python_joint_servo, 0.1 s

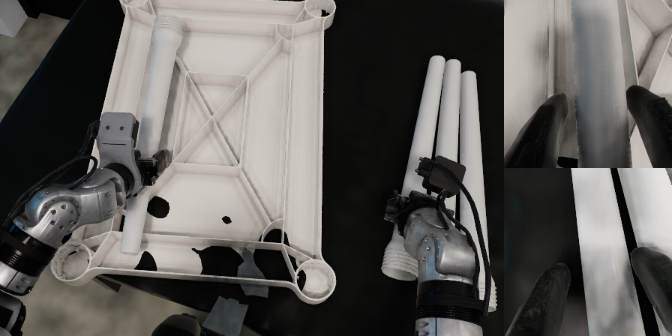R joints -48 -26 22 39 49 49 -11, 414 -178 34, 61 3 -79, 5 -100 0, 47. L joints -12 47 -5 -6 -79 45 41, 333 232 50, 70 7 -71, 27 -95 17, 42. Camera 89 -38 714, 39 15 -91, 35 -94 0
right.servo_j([-0.830, -0.447, 0.383, 0.673, 0.855, 0.848, -0.189])
right.gripper.move(0.047)
left.servo_j([-0.209, 0.828, -0.089, -0.111, -1.379, 0.782, 0.713])
left.gripper.move(0.042)

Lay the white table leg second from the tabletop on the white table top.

right.servo_j([-0.828, -0.423, 0.408, 0.757, 0.819, 0.779, -0.146])
right.gripper.move(0.046)
left.servo_j([-0.214, 0.843, -0.061, -0.142, -1.417, 0.795, 0.743])
left.gripper.move(0.043)
